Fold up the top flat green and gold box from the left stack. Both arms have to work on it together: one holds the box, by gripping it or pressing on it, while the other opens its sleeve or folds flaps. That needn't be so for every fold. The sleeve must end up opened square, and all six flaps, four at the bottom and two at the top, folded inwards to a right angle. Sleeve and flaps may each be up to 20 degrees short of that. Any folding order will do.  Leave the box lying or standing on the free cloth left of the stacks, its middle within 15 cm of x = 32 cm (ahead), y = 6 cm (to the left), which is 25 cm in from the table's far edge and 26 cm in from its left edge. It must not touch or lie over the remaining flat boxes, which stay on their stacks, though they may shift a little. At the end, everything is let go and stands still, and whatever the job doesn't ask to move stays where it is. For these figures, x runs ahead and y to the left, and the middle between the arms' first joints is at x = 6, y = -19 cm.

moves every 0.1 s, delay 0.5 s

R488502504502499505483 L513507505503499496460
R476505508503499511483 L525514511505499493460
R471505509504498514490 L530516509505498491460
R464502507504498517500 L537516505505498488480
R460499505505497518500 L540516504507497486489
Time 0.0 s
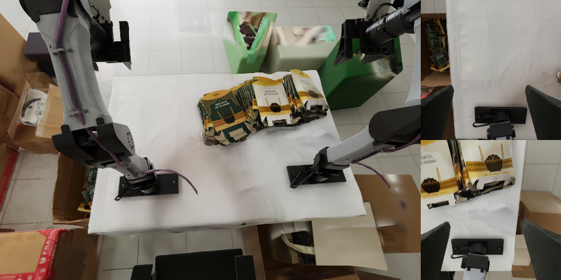C565 R610616374495588546600501509087 L434613363497588547600499508087

R461497503505497518500 L539515502506498486500
R460497500504497518500 L540517499504498485500
R459496499503497519500 L542518499504498484500
R460496498502497519500 L540518497504498485500
R461495497502496519500 L540519494503498484500
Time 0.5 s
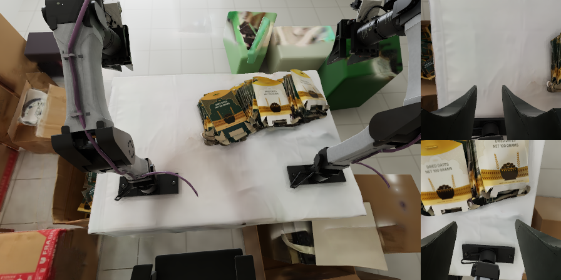C565 R602621378483586548598514511070 L443620368503584554599491509029

R460494495501496519500 L541520491502499483500
R461494493501495519500 L540520490501499484500
R461493491500495519500 L540520488501500483500
R462492489499494519500 L540521486501500483500
R463492488499494518500 L538521484500500483500
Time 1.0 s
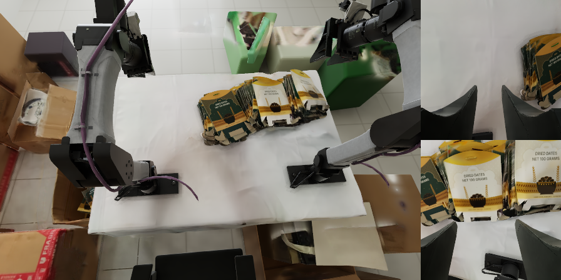C565 R588622380465579550594532514070 L457628370515579559596475508029

R464491486499494519500 L537521481498500483500
R464491484498493519500 L537522480497501483500
R466490483497493518500 L535522479497501483500
R466490481496492518500 L534522476497501483500
R467490480496492518500 L533523473496502483500
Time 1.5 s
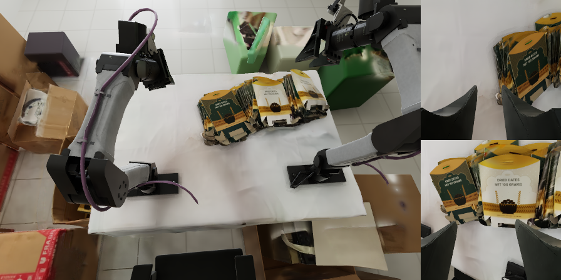C565 R575623379447571547584550519070 L471637367529572562591458506029

R469489479496492517500 L532522473496502483500
R471488476495491517500 L530523471494502483500
R472488475495490517500 L529524469493503483500
R473489474495490516500 L527524468493503484500
R474489472494489516500 L525524466493504484500
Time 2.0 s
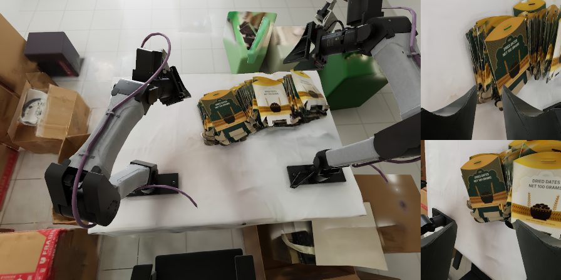C565 R563623376431561540572566522070 L484646360544566561581442504029

R476489471494489516500 L523524465492504484500
R478488472494490515500 L520522466492504485500
R484489477495492512500 L515516474492503489500
R490489483497494508500 L512513477493502490500
R495490488499496505500 L510511480494502491500
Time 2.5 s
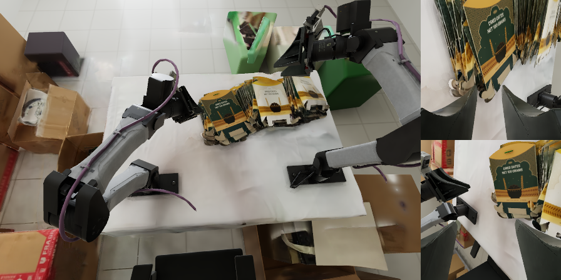C565 R554623369418550529557579523070 L495657350558558557569428504029

R496491491500497504500 L508512479495503492500
R497492492501497503500 L507511481495503493500
R497493492501497503500 L507509483496503494500
R498494494502498502500 L506507485496503495500
R498496496 L505507486497503495500
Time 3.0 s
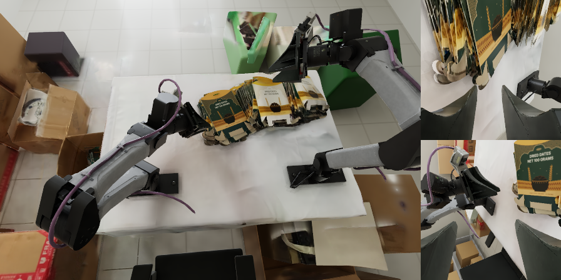C565 R549621364412542521546586521070 L501664341567553551559419507029

R499499499 L505506487497503495500
L505507487497503495500
L505506487497502496500
L503505489498502497500
L502503493498502498500
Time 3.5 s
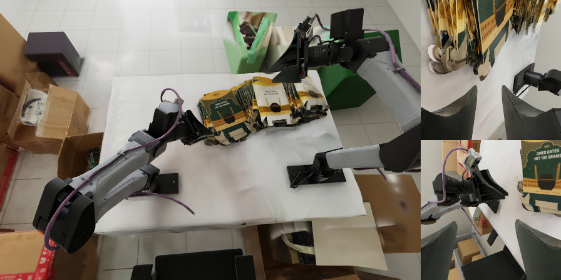C565 R548619362410539520543587523070 L502667337571551548554416509029

L501503495
L501502495
L501501496
L501502496
L501503496
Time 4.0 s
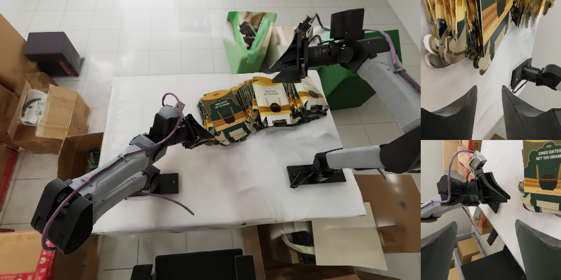C565 R548619362410539519543587523070 L504668334574550546552415510029

L500502497
L500501498
hold
hold
hold
hold
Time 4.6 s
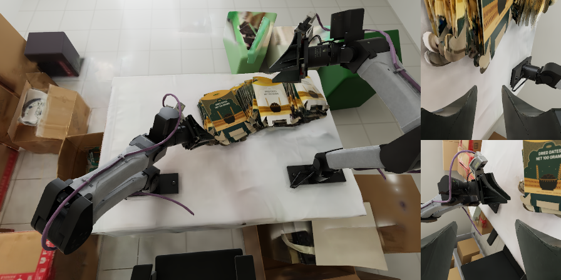C565 R548619362410539519543587523070 L504669333574550545551415510029

L501507503501500499500
L502515506
L502520506
L502526503496500501500
L505518504
L507514504
L509509505
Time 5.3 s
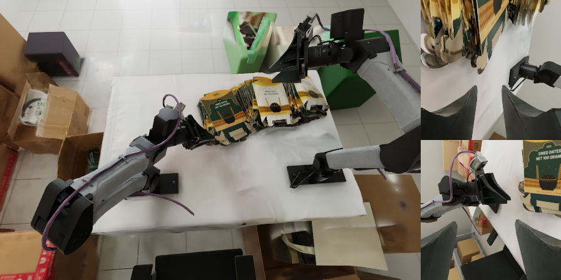C565 R548619362410539519543587523070 L505668335577544546548412505029

L511506507
L512503510
L514500514501497501500
L513496515502497501500
L510494515502497502500
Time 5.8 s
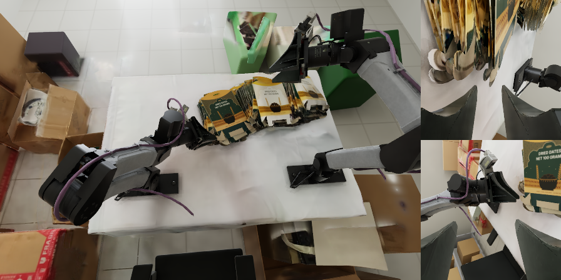C565 R548619362410539519543587523070 L508676336577546543548413508029

L507492514502496502500
L507491512502497501500
L506491511502497500471
L505491511503497500471
L504492510503498500489
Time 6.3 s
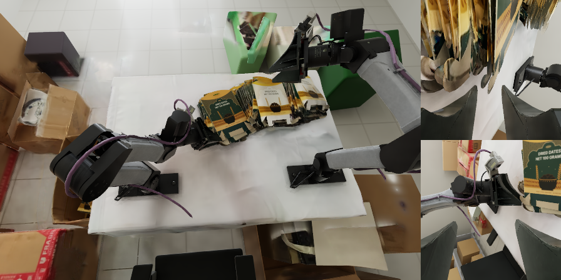C565 R548619362410539519543587523070 L512678337578548541549413509029

L504493510503498500500
L499485506503498500500
L495476502503498500500
L486465497504498499499
L481456496506499498499
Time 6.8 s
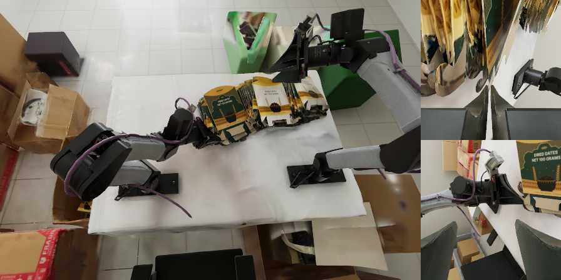C565 R548619362410539520543587523070 L513677337577549542549413511002

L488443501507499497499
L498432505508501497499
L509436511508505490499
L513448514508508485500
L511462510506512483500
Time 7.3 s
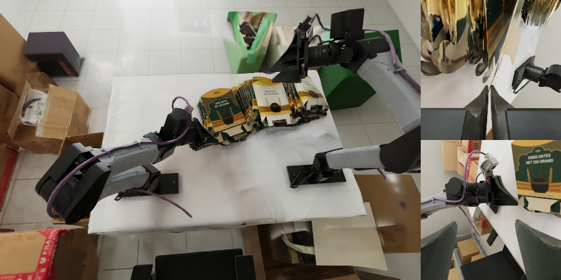C565 R548619362410539519543587523070 L508672333574553541552416515002

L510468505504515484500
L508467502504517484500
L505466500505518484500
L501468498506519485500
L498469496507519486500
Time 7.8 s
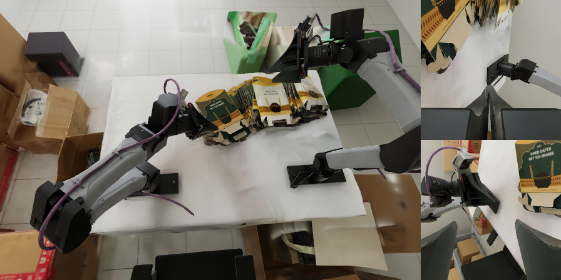C565 R548619362410539519543587523070 L509650338582537544540408504000

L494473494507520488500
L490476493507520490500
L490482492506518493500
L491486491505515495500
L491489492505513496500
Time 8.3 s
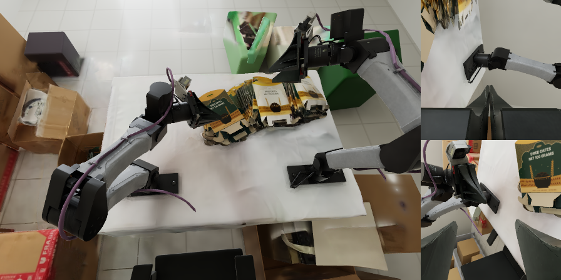C565 R548619362410539519543587523070 L511640341594516531520403490000

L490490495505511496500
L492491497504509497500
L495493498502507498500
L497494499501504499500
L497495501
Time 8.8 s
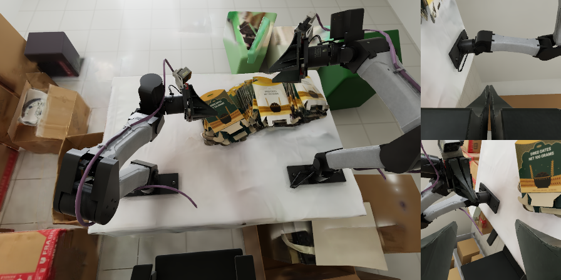C565 R548619362410539519543587523070 L508634340599505514508402480000

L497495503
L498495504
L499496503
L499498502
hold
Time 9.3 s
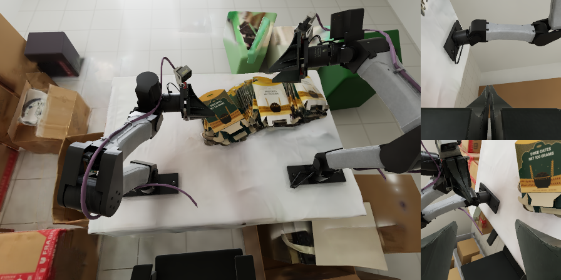C565 R548619362410539519543587523070 L507633338600502507503403476000

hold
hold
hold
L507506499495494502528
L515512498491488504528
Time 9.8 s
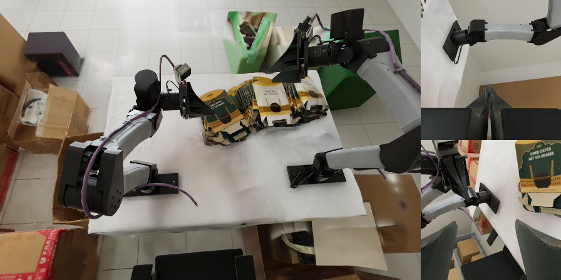C565 R548619362410539519543587523070 L506631339600501506503403475000

L517519497490483507519
L516527497490480509500
L510537499490477512500
L506542500491476514500
L499546501493476516500
L495549502494476517500
L489550502496477518500
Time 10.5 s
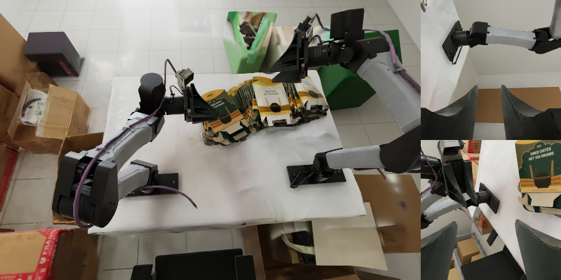C565 R548619362410539519543587523070 L510635336599509515510401488028

L486547502498479517500
L485541503499482515500
L485535504500485513500
L486531503500487512500
L487527502500490510500
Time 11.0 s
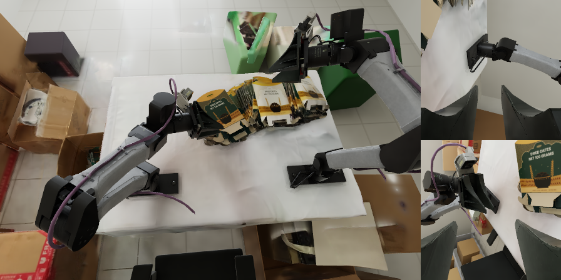C565 R548619362410539519543587523070 L511651332589531534531405505028

L489524501500492509500
L490523500500493508500
L491522498500494507500
L491522498500494507500
L491522498500495507500
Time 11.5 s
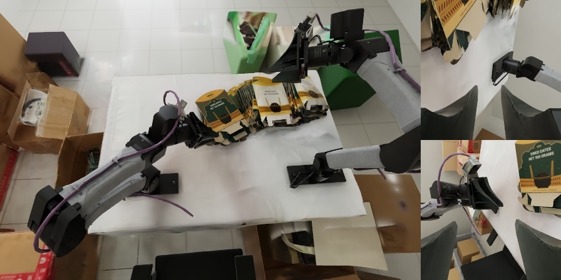C565 R548619362410539519543587523070 L507660332577544546544411511028

L491521498500495506500
L492518499500496505500
L494515499499497504500
L495514498499498503500
L496513498499499503500
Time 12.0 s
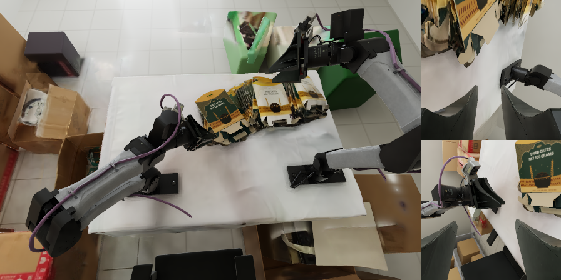C565 R548619362410539519543587523070 L505663331572547550548413513028

L496513498499499503500
L496513497499499503500
L496511498
L498506499
L499503500
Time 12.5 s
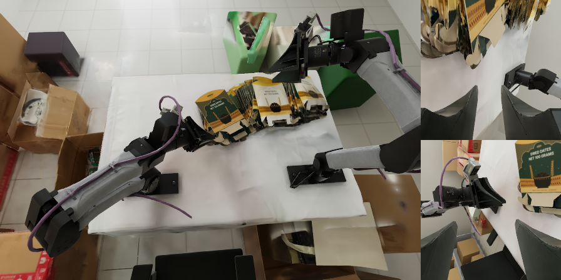C565 R548619362410539519543587523070 L504664332570548552549414513028

hold
hold
hold
hold
hold
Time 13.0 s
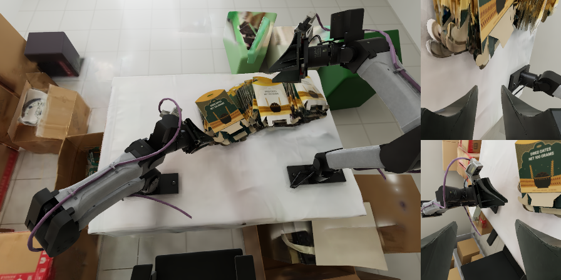C565 R548619362410539519543587523070 L503667331568551552551415515028

L501510502501500499500
L501520504
L502525504
L504524504
L508516507
L509514508
L510511508
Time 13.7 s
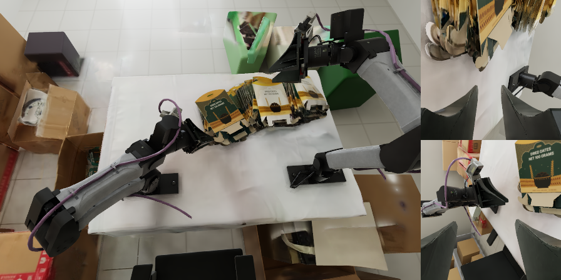C565 R548619362410539519543587523070 L504669332570547554549414512028

L510508507
L509504507
L509499508
L509497509
L507496508
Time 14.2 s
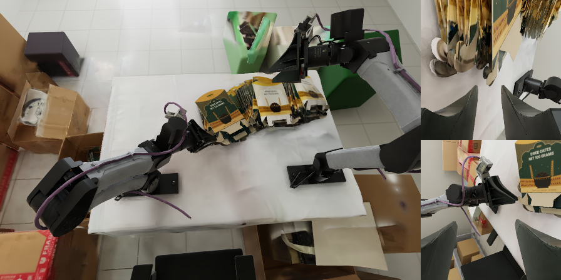C565 R548619362410539519543587523070 L507676335569550553551415514028

L504496507
L502495506
L503493506501499500473
L503490506501499500473
L504488506502499499489
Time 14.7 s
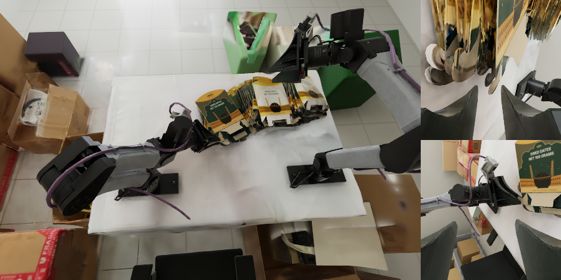C565 R548619362410539519543587523070 L510678336569551551551415515028

L502494504
L503495505
L502495504
L502495504
L502495504
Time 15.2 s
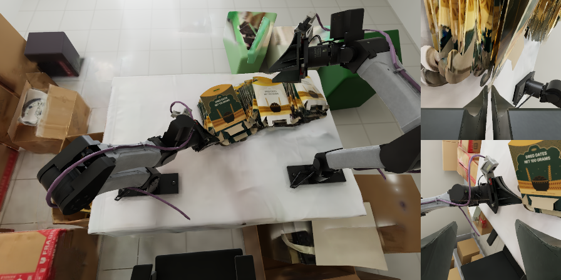C565 R548619362410539519543587523070 L510677337569551551551415515004

L502495504
L502495504
L502496504
L502496503
L501498501
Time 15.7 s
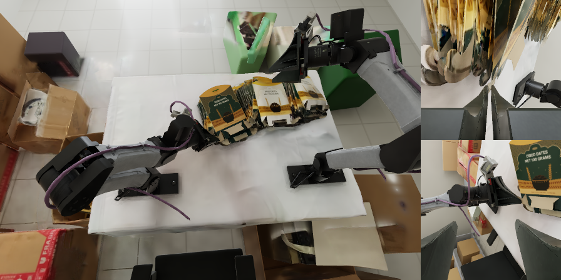C565 R548619362410539519543587523070 L511676337569551552551416515003

hold
hold
hold
L503493500503502496498
L505487499505502491498
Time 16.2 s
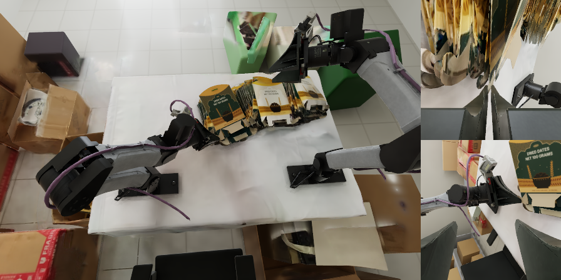C565 R548619362410539519543587523070 L511676338568551553551415515003

L505484497506503490498
L502489492503504492499
L501491490501504493499
L502488490501503494499
L500495490499503496499
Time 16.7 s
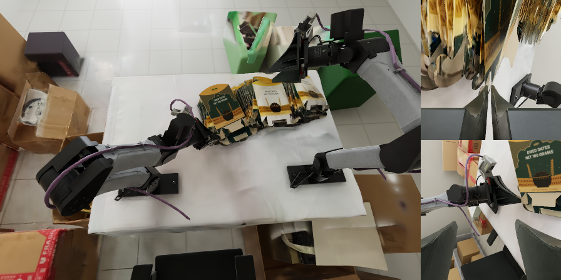C565 R548619362410539519543587523070 L513671339571544555546412510003

L498500492498502498499
L498505492497502499499
L498506493497502499499
L499506493497502499499
L499506493497502499499
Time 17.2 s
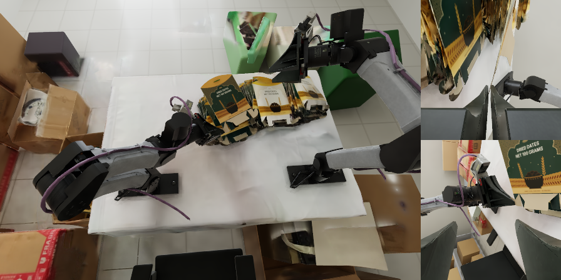C565 R548619362410539519543587523070 L514664339576533557538408502003

L498506494
L498505496
L499501498
hold
hold
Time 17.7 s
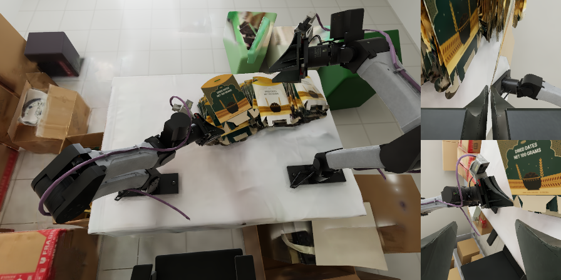C565 R548619362410539519543587523070 L514664339576533556538407503003

hold
hold
hold
L498487498
L496473495
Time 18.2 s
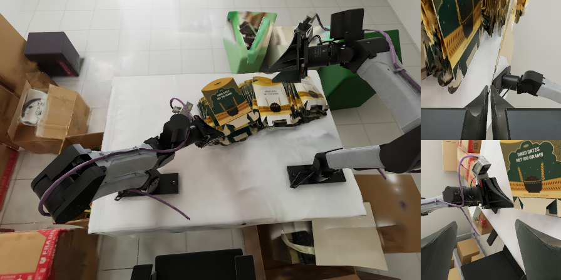C565 R548619362410539519543587523070 L514665337578533554537407504002

L499463500502506500499
L505456509504512499499
L504462508503517500499
L503468502502522501499
L500466499502524498499
L498460498503526495499
L495454498504526492499
